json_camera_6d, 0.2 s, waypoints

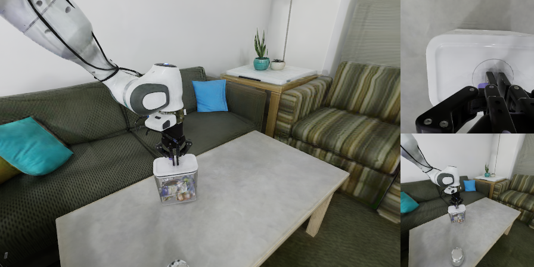R -92 104 740, 1 87 49, 98 -10 16, 10. Camera 616, -2 -88 -48
{"arm": {"position": [-0.092, 0.104, 0.740], "rotation": [-0.187, -0.479, 0.858, 0.982, -0.104, 0.156], "gripper": 0.010}}

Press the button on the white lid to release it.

{"arm": {"position": [-0.092, 0.115, 0.746], "rotation": [-0.186, -0.482, 0.857, 0.983, -0.101, 0.156], "gripper": 0.010}}
